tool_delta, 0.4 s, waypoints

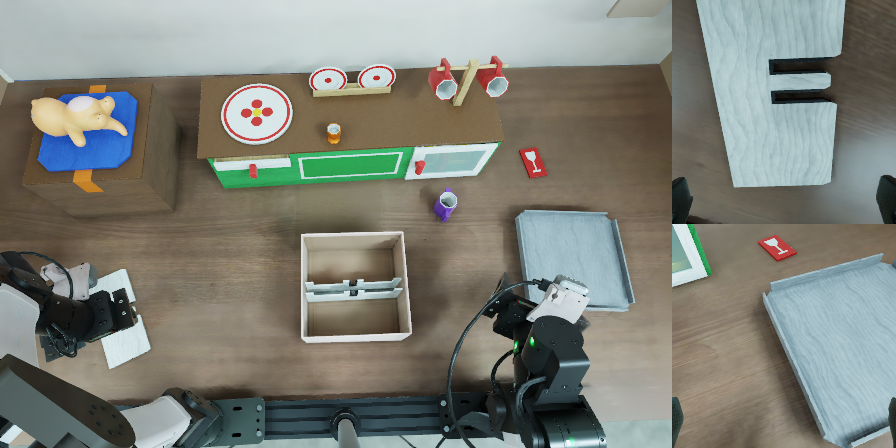R 330 672 131, 33 50 80, 92 3 -39, 94. L -397 724 76, 1 100 -3, 91 0 41, 89. Camera 791, 0 94 35, 100 0 0

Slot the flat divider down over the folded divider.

R500500500 L499498554499502497501
